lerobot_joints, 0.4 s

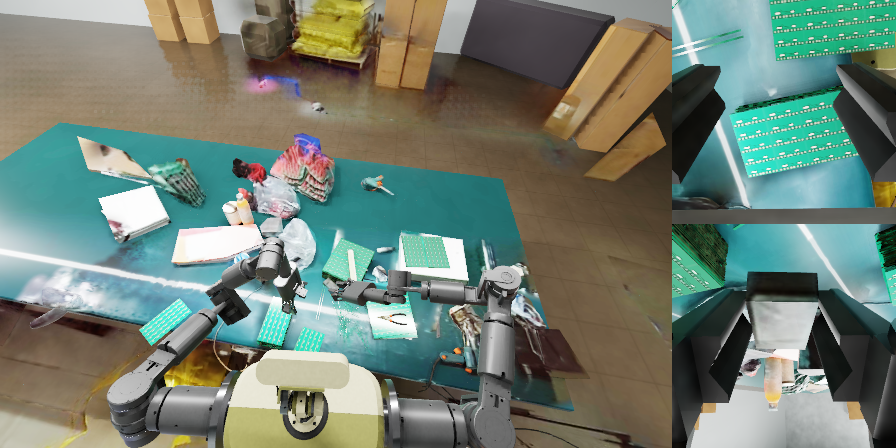R joints 6 72 -16 -99 62 37 -131, 467 -47 183, 43 57 -70, -77 63 4, 31. L joints -153 -106 142 -94 -62 125 21, 358 88 259, -6 -12 -99, -93 36 1, 54. Camera -65 -49 1236, 64 1 -77, 5 -100 2
{"right_j1.pos": 6.4, "right_j2.pos": 71.9, "right_j3.pos": -15.8, "right_j4.pos": -98.7, "right_j5.pos": 62.1, "right_j6.pos": 37.3, "right_j7.pos": -131.5, "right_grip.pos": 40, "left_j1.pos": -152.7, "left_j2.pos": -105.5, "left_j3.pos": 142.4, "left_j4.pos": -93.9, "left_j5.pos": -61.8, "left_j6.pos": 124.7, "left_j7.pos": 21.2, "left_grip.pos": 70}

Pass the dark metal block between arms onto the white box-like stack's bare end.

{"right_j1.pos": 4.6, "right_j2.pos": 53.9, "right_j3.pos": -23.3, "right_j4.pos": -82.7, "right_j5.pos": 64.1, "right_j6.pos": 31.9, "right_j7.pos": -130.8, "right_grip.pos": 0, "left_j1.pos": -152.6, "left_j2.pos": -105.7, "left_j3.pos": 142.6, "left_j4.pos": -93.3, "left_j5.pos": -61.9, "left_j6.pos": 124.8, "left_j7.pos": 21.3, "left_grip.pos": 72}
